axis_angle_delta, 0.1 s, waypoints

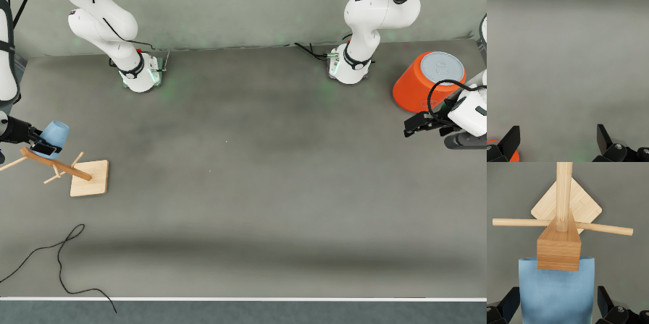R 471 -658 295, -12 11 -99, -66 -75 0, 89. L 542 489 440, -5 -2 -100, 0 -100 2, 89. Camera 820 42 1047, -33 -4 -94, 1 100 -5

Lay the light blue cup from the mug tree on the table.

right position: -0.2 0.3 0.4; rotation: -0.21 -0.66 0.72 0.7
